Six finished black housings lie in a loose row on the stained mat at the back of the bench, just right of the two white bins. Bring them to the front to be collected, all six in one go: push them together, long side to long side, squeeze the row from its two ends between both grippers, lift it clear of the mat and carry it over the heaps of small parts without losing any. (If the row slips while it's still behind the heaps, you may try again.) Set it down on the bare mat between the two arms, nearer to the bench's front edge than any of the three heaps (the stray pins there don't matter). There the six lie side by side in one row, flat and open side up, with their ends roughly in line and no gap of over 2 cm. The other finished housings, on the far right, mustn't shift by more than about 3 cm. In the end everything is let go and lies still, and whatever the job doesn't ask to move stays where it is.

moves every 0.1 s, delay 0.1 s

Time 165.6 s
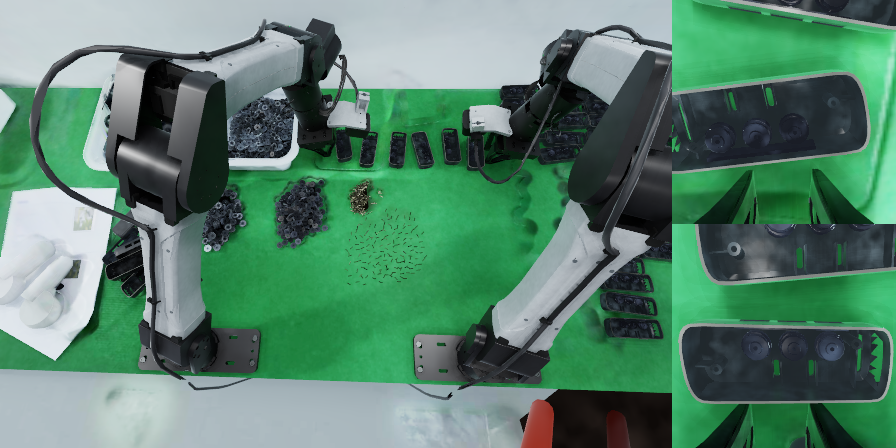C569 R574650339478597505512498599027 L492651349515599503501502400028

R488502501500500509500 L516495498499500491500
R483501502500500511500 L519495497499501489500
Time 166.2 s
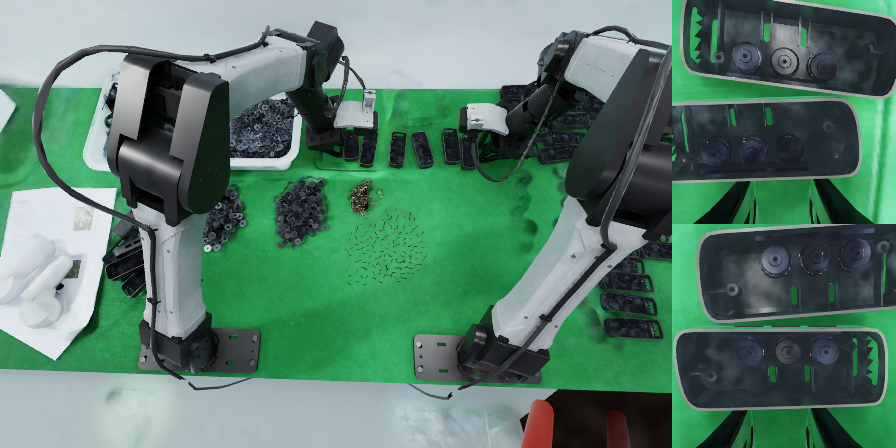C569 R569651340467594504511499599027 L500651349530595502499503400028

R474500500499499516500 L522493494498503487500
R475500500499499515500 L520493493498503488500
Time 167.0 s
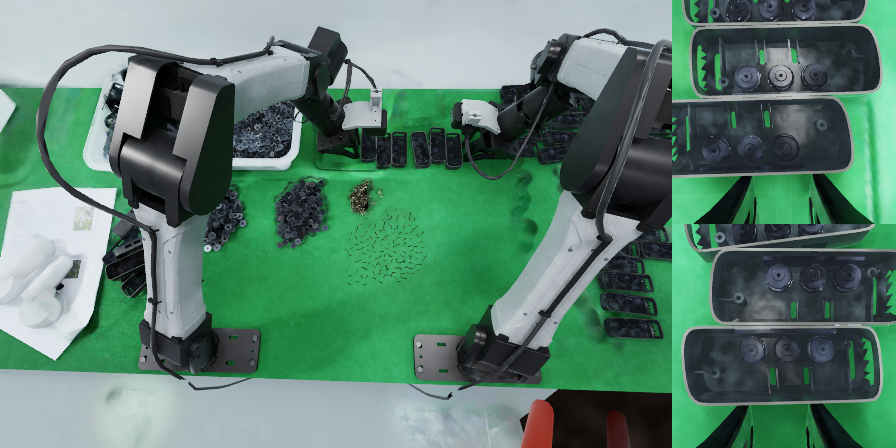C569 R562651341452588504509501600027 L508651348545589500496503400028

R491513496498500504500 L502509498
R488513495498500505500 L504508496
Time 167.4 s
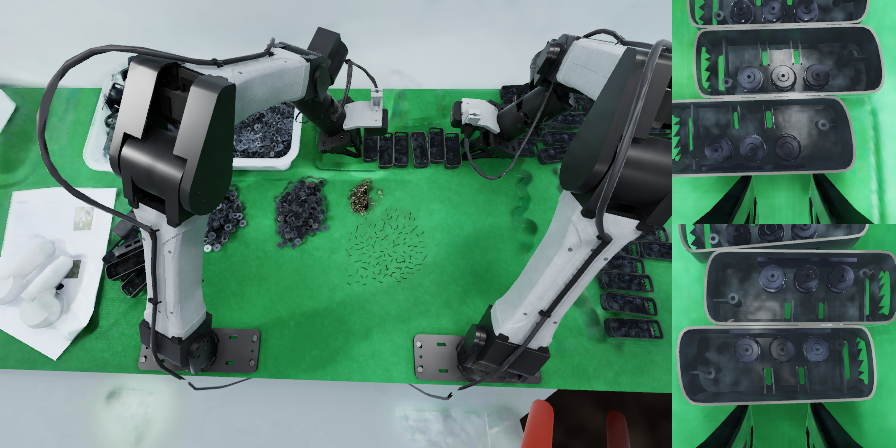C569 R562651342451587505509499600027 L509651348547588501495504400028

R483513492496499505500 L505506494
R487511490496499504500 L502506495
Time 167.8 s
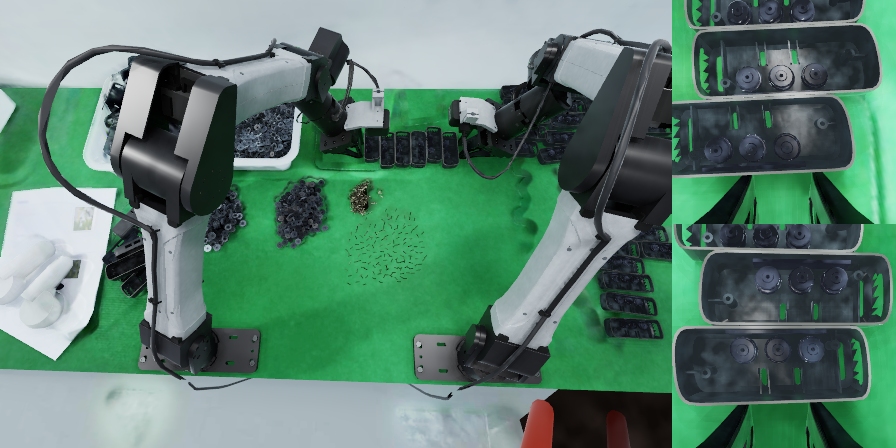C569 R561651343450587506509498600027 L509651348548588501495504400028

R493507490496500503500 L500506496497499501500
R493507491496500503500 L500506496497499501500
R493508491496500503500 L500506496
R493508491496500503500 L500506496497499501500
R493507491496500503500 L500506496497499501500
R493507491496500503500 L500506496
R493507491496500503500 L500506496
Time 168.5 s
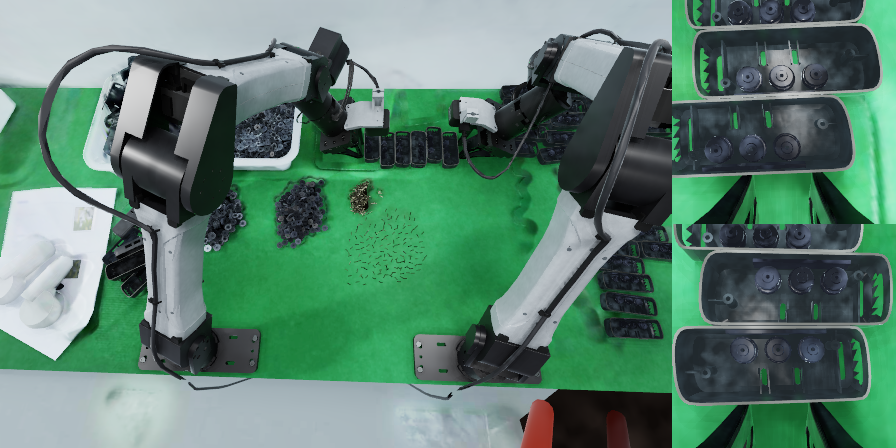C569 R561651343450587506509498600027 L509651348548588501496504400028

R493507491496500503500 L500506497
R493508491496500503500 L500505497
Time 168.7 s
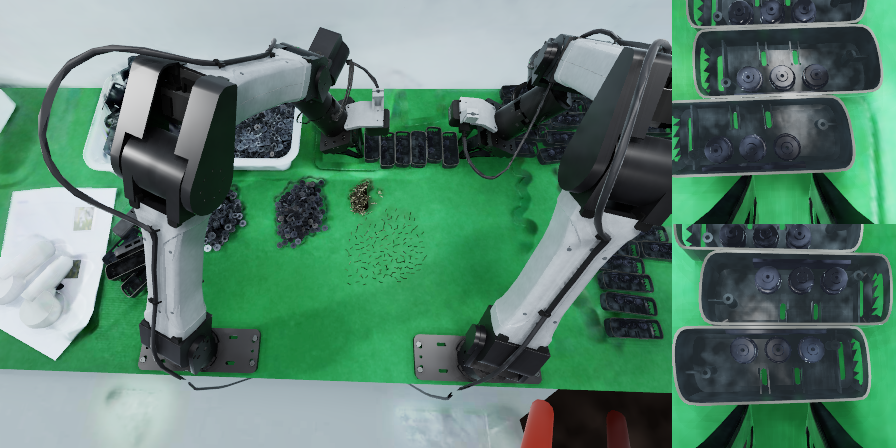C569 R561651343450587506509498600027 L509651348548588501496503400028

R493507491496500503500 L500505497
R493507491496500503500 L500505498
R493507491496500503500 L500505498
R493507491496500503500 L500505498
R493507491496500503500 L500505498
R493507491496500503500 L500505498
R493507492496500503500 L500505498
R493507491496500502500 L500505498
R493507492496500503500 L500505498
R485505491496499505500 L509501495499503498500
R476504491496498508500 L519496492500505495500
R472502490496498509500 L522493490500506494500
R469500490496497510500 L525491488499507493500
R470495492497497510500 L526486489500507492500
R470490493498497510500 L526482490501507492500
R471484495500497509500 L526475491502507492500
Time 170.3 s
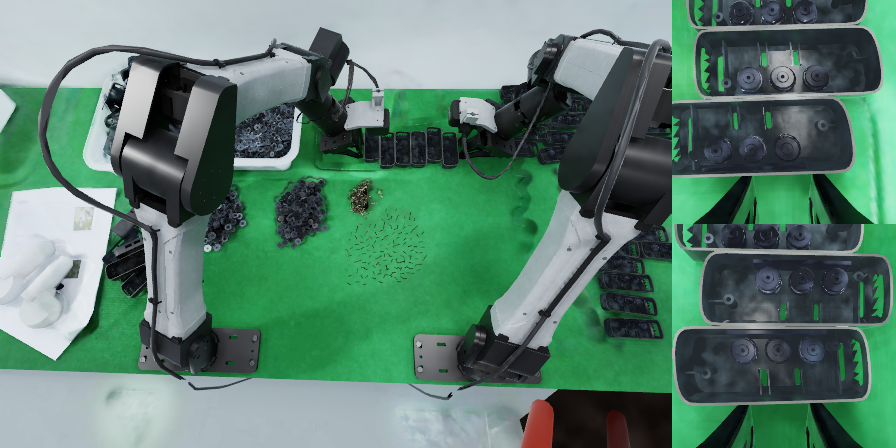C569 R561651342450586505509499600027 L509651348548588501496503400028

R472477498502497509500 L527468491504507491500
R472475499503497509500 L527466492505507491500
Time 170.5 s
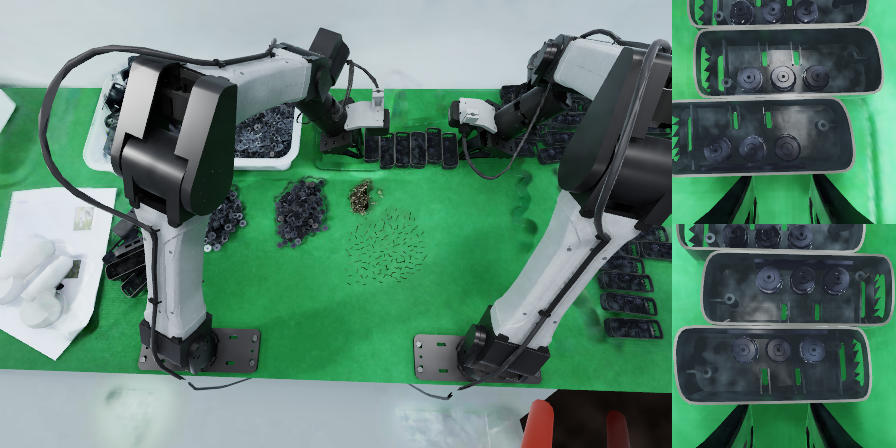C569 R560651342450587504508500600027 L509651347547588501496503400028

R472472500504497509500 L527464492505507491500
R472469502506497509500 L527462491505507490500
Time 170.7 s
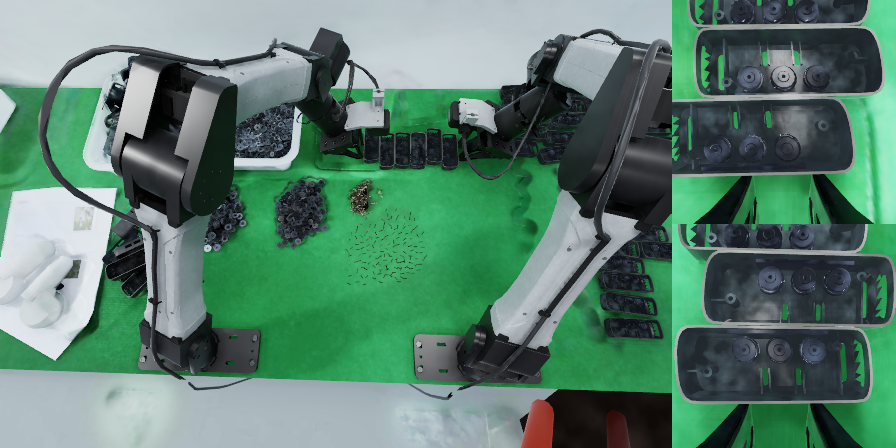C569 R560651341450587503508501600027 L509651347546589500496503400028

R472466503507497509500 L527459492506507490500
R472462505508497510500 L527455493507506489500
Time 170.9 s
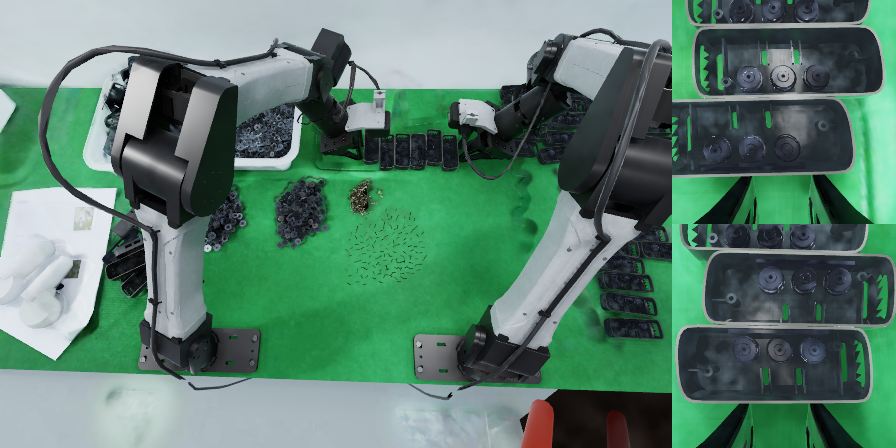C569 R560650341451587503508501600027 L509651347545589500496503400028

R473461505509497510500 L527451492507506489500
R471461501509497510500 L526446490508506488500
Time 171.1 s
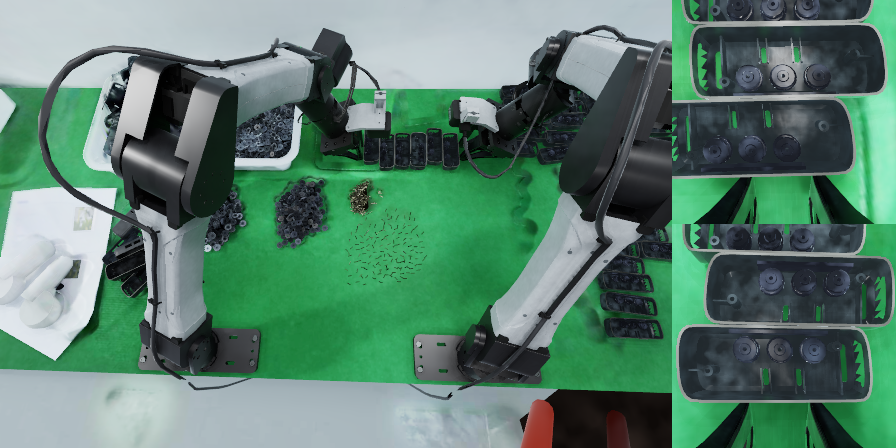C569 R560648340451587503508501600027 L509651346544590500495503400028

R469461496509497510500 L525441488509506487500
R465459488509497511500 L520436482510506486500
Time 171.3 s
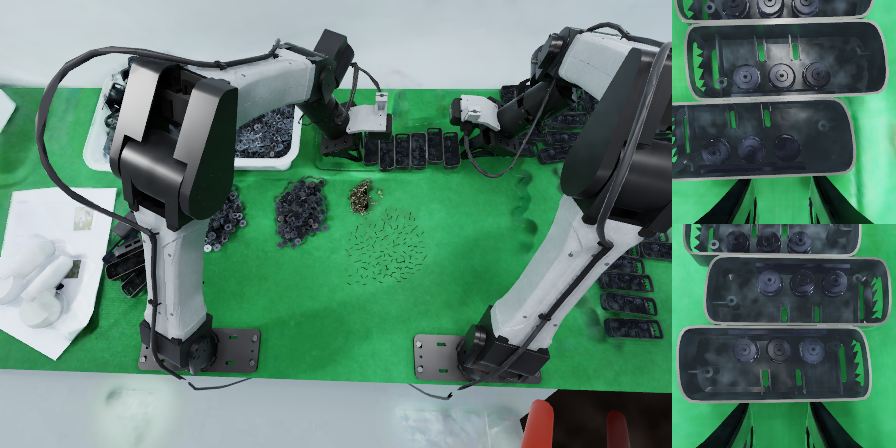C569 R560647340451587504508500600027 L509651345543590501495503400028

R462458483509497511500 L517434477510506485500
R459459477509497511500 L512435471510506485500
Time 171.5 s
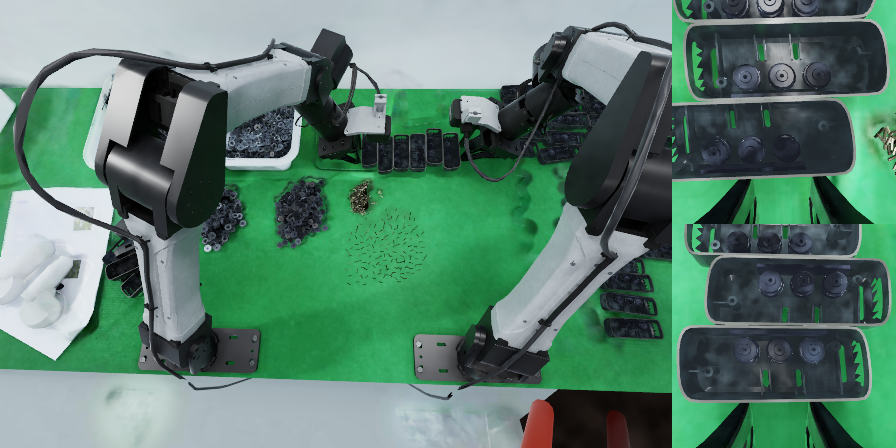C569 R558643335451587504507499600027 L507647341542591501495504400028

R458460473509497511500 L510437468510505484500
R462465480508498511500 L513442475509505484500
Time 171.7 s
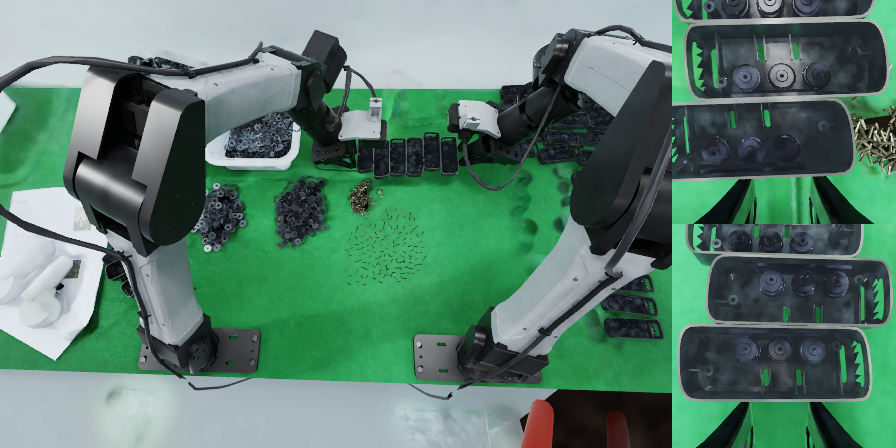C569 R555640330451587505506497600027 L504644335543590503495505400028

R462470478507498512500 L512447474508505485500
R460474473506498512500 L509452470507505485500
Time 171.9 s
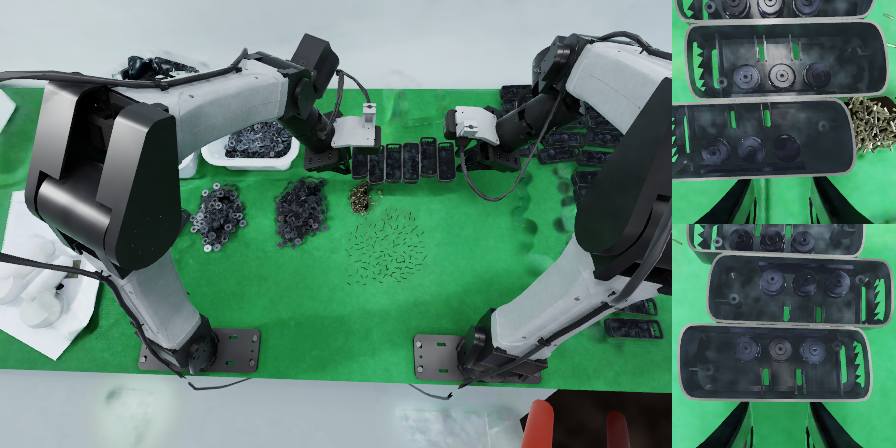C569 R553638326452587506505496600027 L502641332543590504496506400028

R458475469505498512500 L507454466506505485500
R459475469506499512500 L506455467507505484500
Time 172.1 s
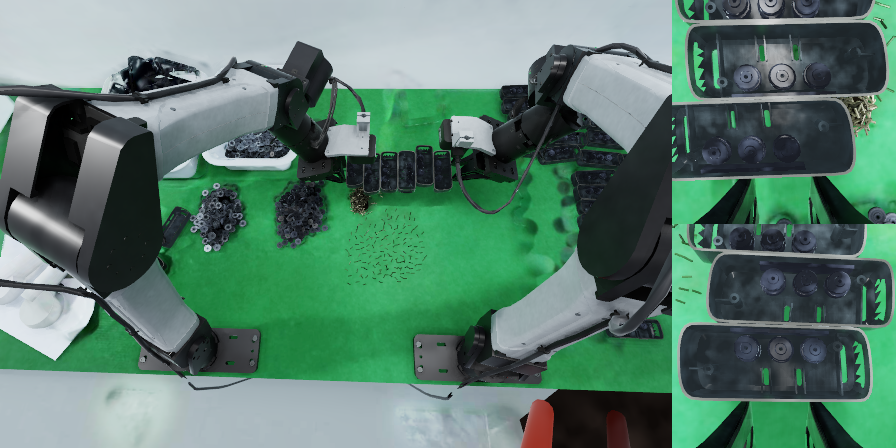C569 R550637320451587505505497600027 L498640325542591503496505400028

R459477468505499512500 L505457466507505484500
R460479469504499512500 L505460467506505484500
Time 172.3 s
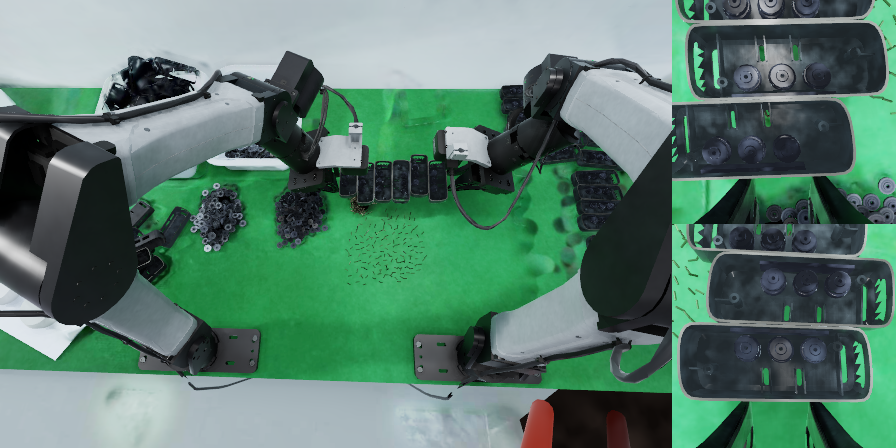C569 R546636314451587505504497600027 L495639319542591503496506400028

R461480469504500512500 L505461468505504484500
R461482467504500513500 L504463467505504484500
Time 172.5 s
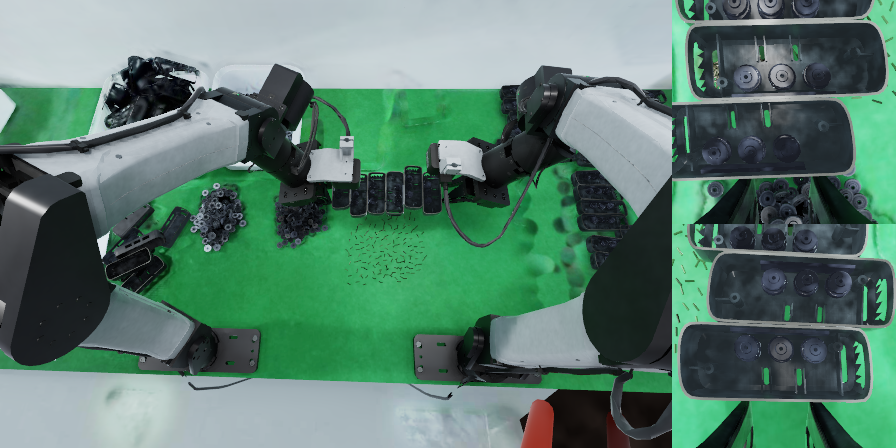C569 R543635308452587505504497600027 L492638314542590503496506400028

R462483467503500513500 L503465467504504484500
R461483467503499513500 L502466467504504484500
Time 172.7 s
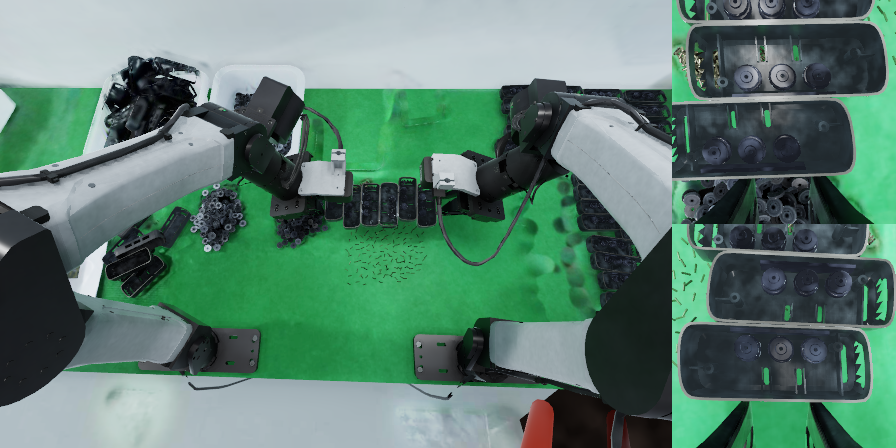C569 R541635304452587505504497600027 L490638309542590503496506400028

R461483467502500513500 L501468466503503484500
R462483467502500513500 L502469468503503484500
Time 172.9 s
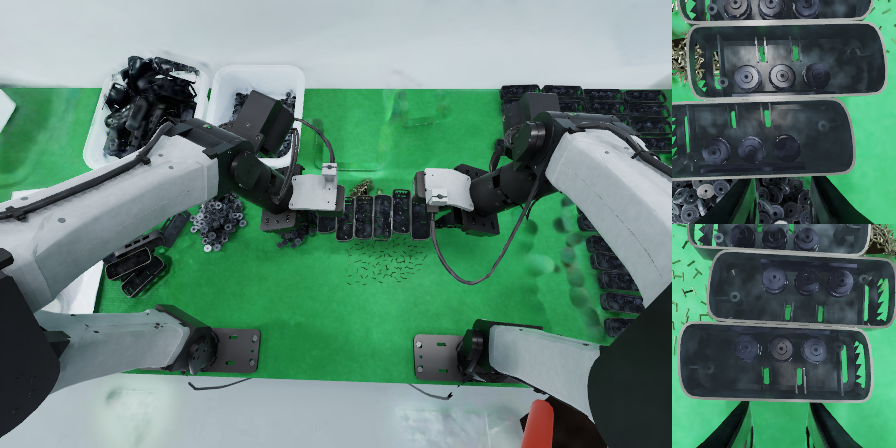C569 R537635296452587504504498600027 L486637301542591503496505400028

R463483467502500513500 L501470468503503484500
R463484465501500514500 L500472466503503484500
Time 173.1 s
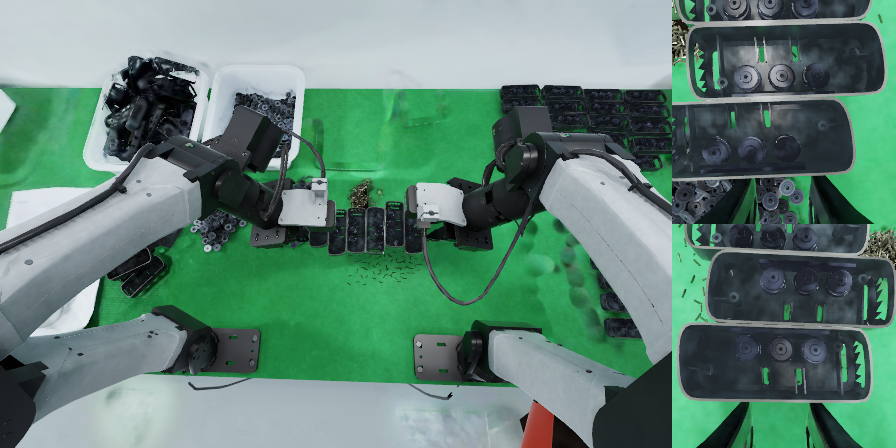C569 R534635291452587504503497600027 L482637295542591502497504400028

R464484465501500514500 L501473467503502483500
R464484465500501514500 L501474468502502483500
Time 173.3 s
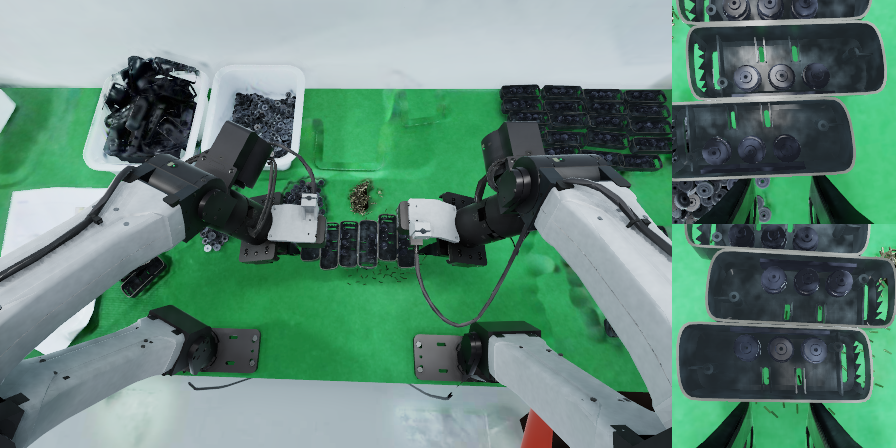C569 R531635285451587503502497600027 L479636289542591502497504400028

R463483465500501514500 L500475467502502484500
R469484474499501513500 L506476477502503484500
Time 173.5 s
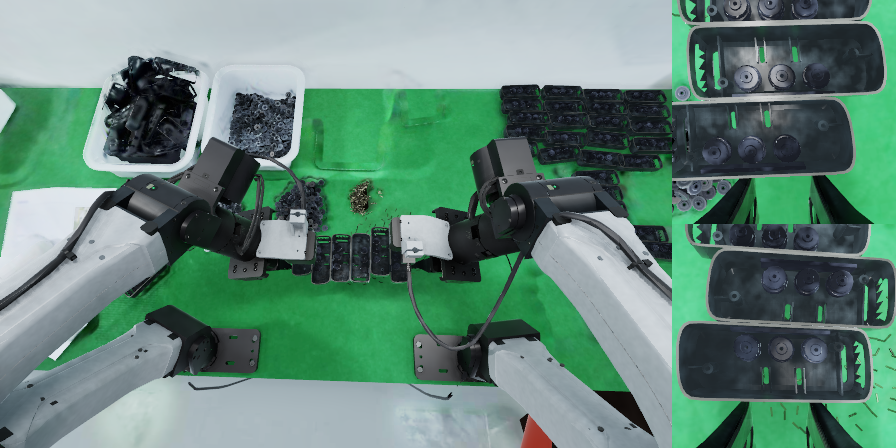C569 R528634280451587503501497600027 L476636284542591501498503400028

R472487478498502513500 L509479482504503483500
R473491478498501513500 L509484482503503483500
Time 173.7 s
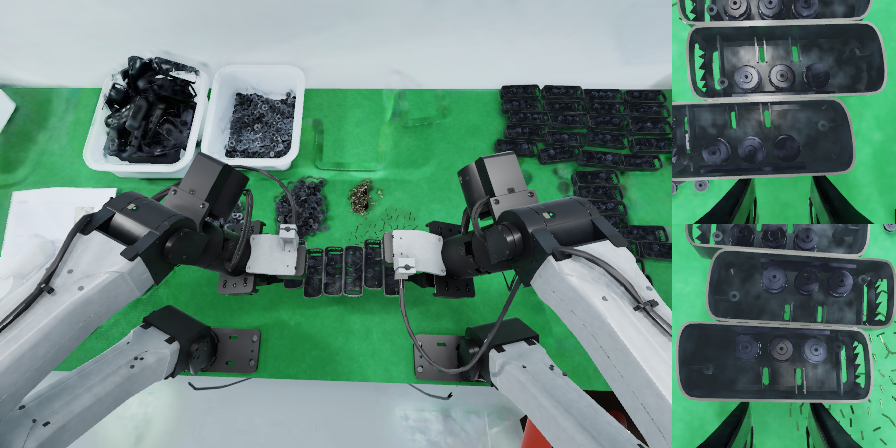C569 R525634275451587503502498600027 L474636279542591501498502400028

R473497480499500514500 L510489484503503483500
R476501487500501514500 L513494491504503484500
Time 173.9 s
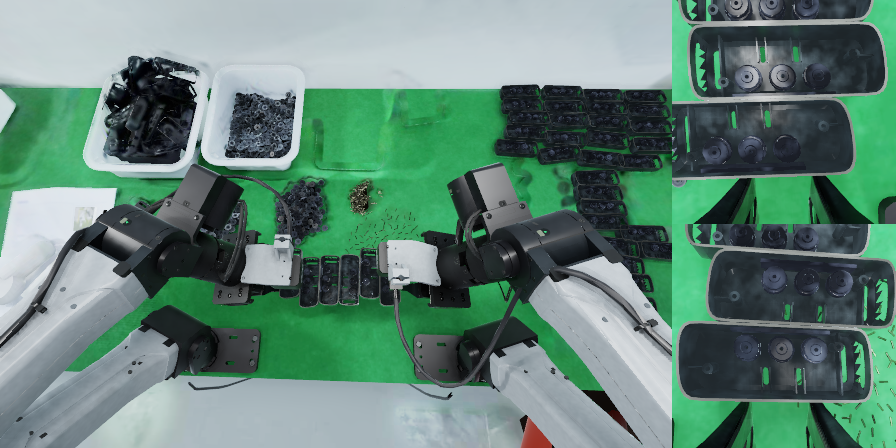C569 R524636272451587503502498600027 L472638276543590501499501400028

R480507493498501513500 L516500496503503485500
R482511496498500512500 L518504500503503485500
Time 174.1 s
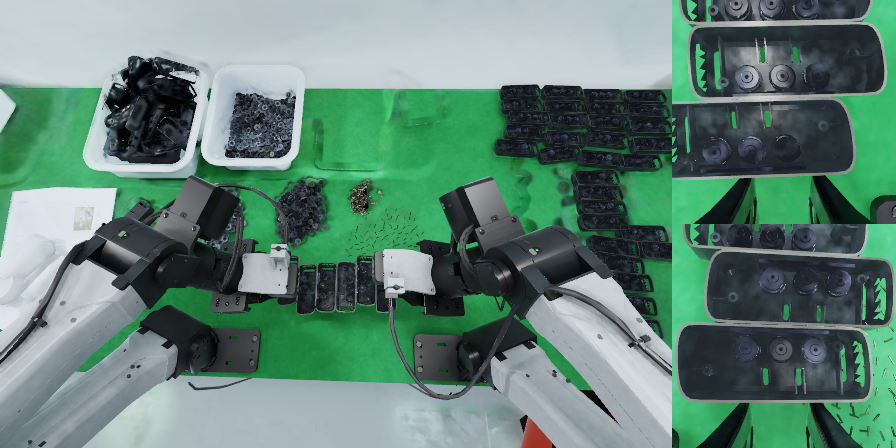C569 R523640270450587503503499600027 L471641274543590500499500400028

R483511498498499511500 L518505502503503485500
R483510497498498511500 L518503502503503485500
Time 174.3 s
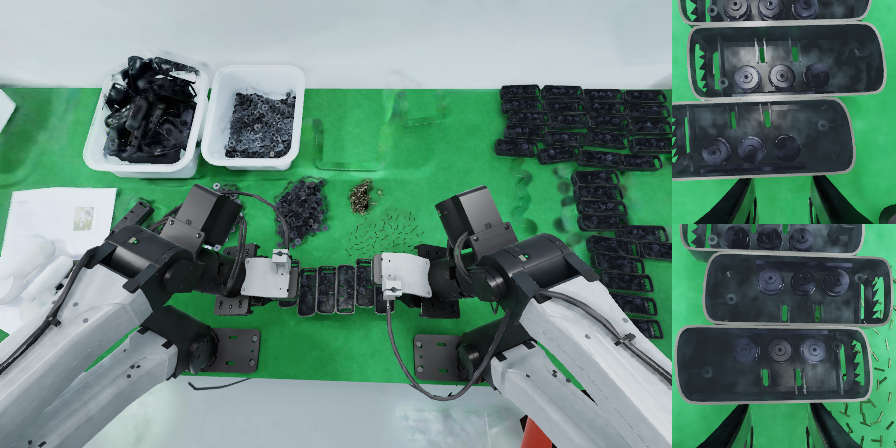C569 R523644270450587503504499600027 L471645274543590500499501400028

R484506498499499511500 L518500503503503486500
R485503499500499511500 L517497504503503486500
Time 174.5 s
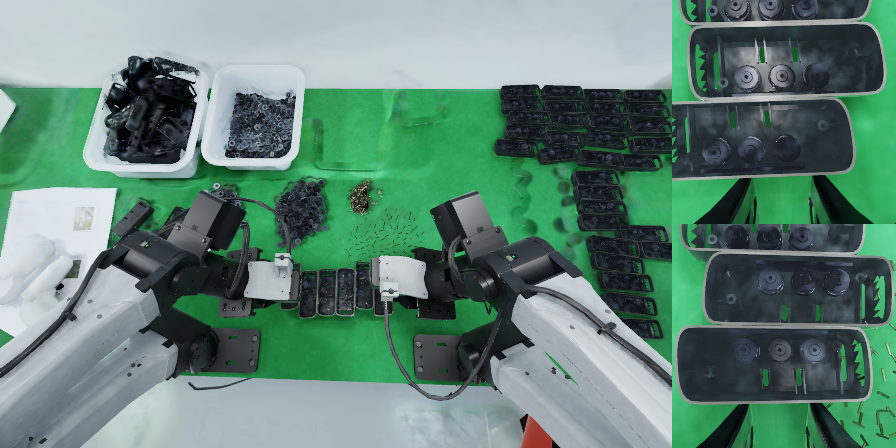C569 R523648270451587501504501600027 L471649274543590499499500400028

R487501499501499510500 L515495505504502488500
R488499500501499509500 L513494505504502489500
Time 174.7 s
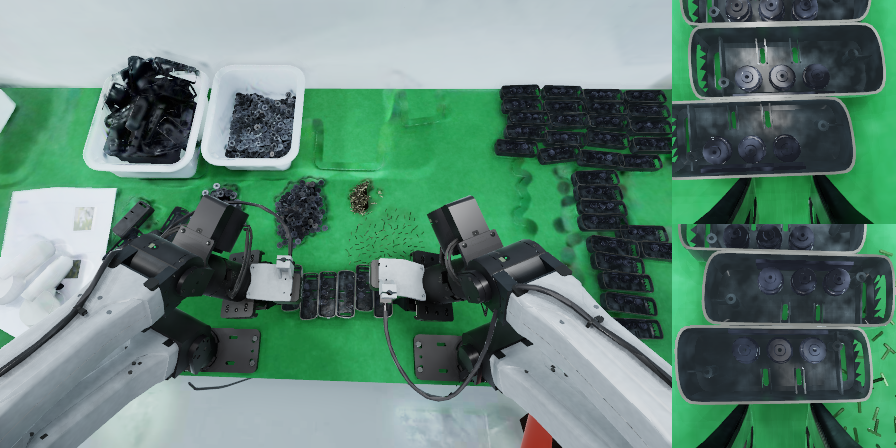C569 R523650269451587500504502600027 L471651273543590499499499400028

R488495501501499509500 L513492506504501489500
R490496501501500508500 L511494505504501490500
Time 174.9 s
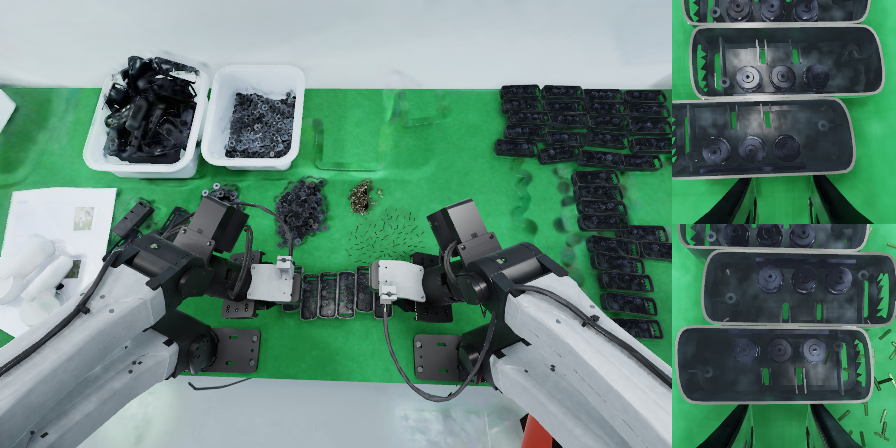C569 R523651269451587501504502600027 L471651273544590499499499400028

R491497501501500507500 L509497504504501492500
R493500501501500506500 L508500504504501493500
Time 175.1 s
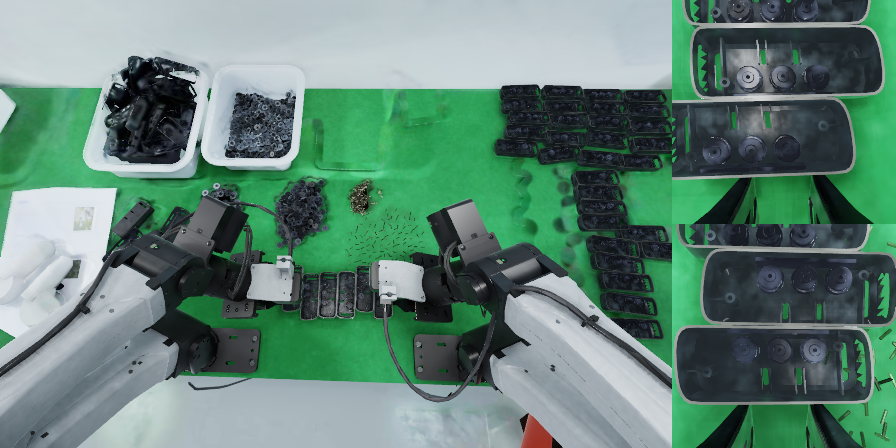C569 R523651269451587501504502600027 L471651274544590499499499400028

R493500501501500506500 L507500504504501493500
R495500501501501505500 L505500503503500495500
R498500500501502503500 L503500503503500496500
R498500500501501503500 L503500503503500496500
R497500501501501503500 L503500503503500496500
R497500501501501504500 L503500503503500496500
R497500500501501503500 L503500503503500496500
R497500500501501503500 L503500503503500496500
R497500501501501503500 L503500503503500496500
R497500501501501504500 L503500503503500496500
R497500500501501504500 L503500503503500496500
R497500500501501503500 L503500503503500496500
R497500500501501503500 L503500503503500496500
R497500501501501503500 L503500503503500496500
R497500501501501503500 L503500503503500496500
R497500501501501503500 L503500503503500496500
R506499501501501503500 L494499504503500497500
R515499501501501503500 L485499505503500497500
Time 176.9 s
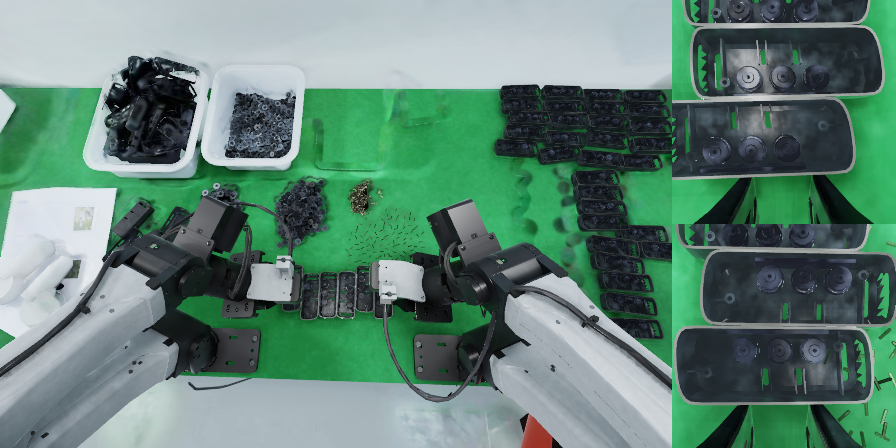C569 R523651269451587501505502600027 L471651274545589499499499400028

R520495505502500503500 L480496509504501498500
R521493510504498501500 L478493514506503499500
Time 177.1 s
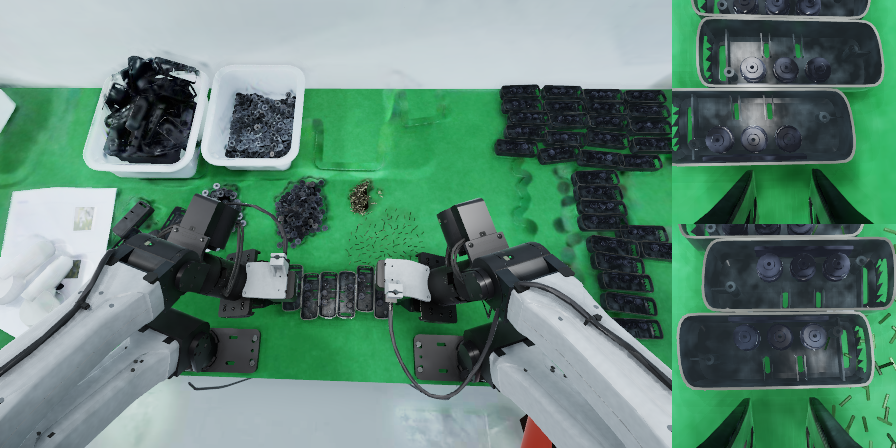C569 R526651269449586499508505600027 L469651274548588497501496400028

R517482521505497498500 L482482523508504503500
R514471531507497495500 L486471533511505506500
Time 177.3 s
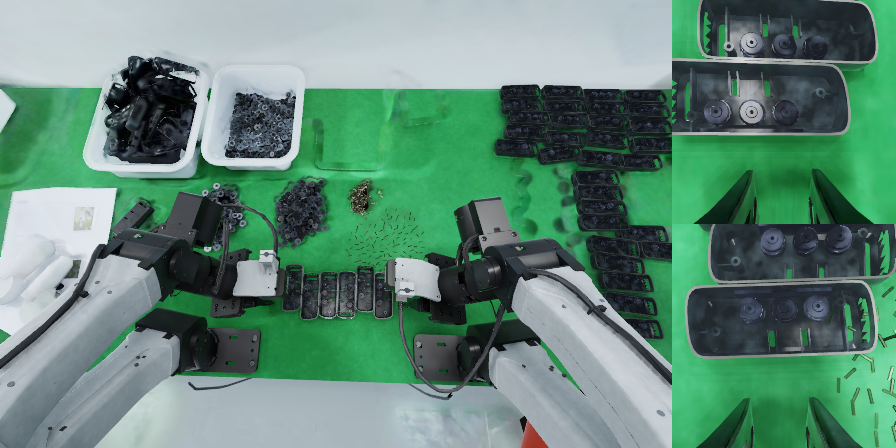C569 R529650268449586495507510599027 L466651273547588493501492400028

R509458539510498493500 L492458540513504508500
R508453538510500491500 L494451541513502508500
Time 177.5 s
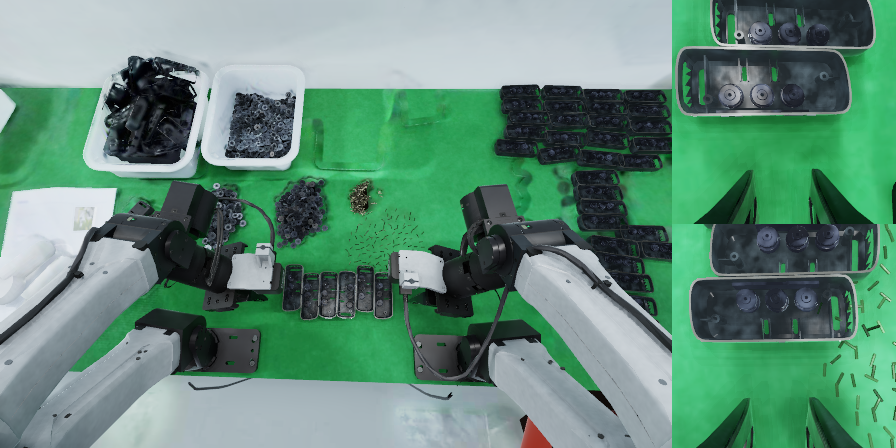C569 R530644272451587494505509599027 L465645277544590494499493400028

R507457531509501492500 L495455533511501507500
R505463524507501493500 L497461526511500506500
